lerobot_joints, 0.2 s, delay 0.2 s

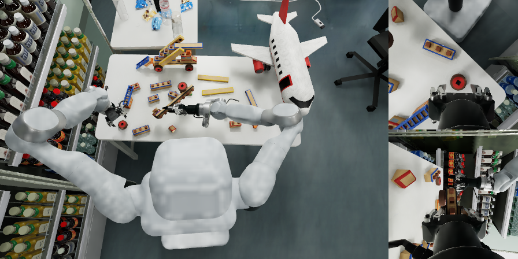R joints 15 52 -85 89 -29 15 29, 469 108 122, 16 97 -16, -1 17 99, 31. L joints -71 -50 143 -97 -9 -23 36, 438 368 55, 0 0 -100, -63 78 0, 67. Camera -27 -25 1216, 32 -1 -95, -6 -100 -1
{"right_j1.pos": 15.0, "right_j2.pos": 52.2, "right_j3.pos": -85.4, "right_j4.pos": 89.0, "right_j5.pos": -28.6, "right_j6.pos": 14.9, "right_j7.pos": 28.5, "right_grip.pos": 35, "left_j1.pos": -71.2, "left_j2.pos": -49.6, "left_j3.pos": 142.7, "left_j4.pos": -96.8, "left_j5.pos": -8.7, "left_j6.pos": -22.9, "left_j7.pos": 35.8, "left_grip.pos": 75}

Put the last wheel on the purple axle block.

{"right_j1.pos": 15.0, "right_j2.pos": 52.2, "right_j3.pos": -85.4, "right_j4.pos": 89.0, "right_j5.pos": -28.7, "right_j6.pos": 14.9, "right_j7.pos": 28.6, "right_grip.pos": 0, "left_j1.pos": -67.4, "left_j2.pos": -49.6, "left_j3.pos": 142.0, "left_j4.pos": -95.7, "left_j5.pos": -7.3, "left_j6.pos": -21.5, "left_j7.pos": 33.7, "left_grip.pos": 75}
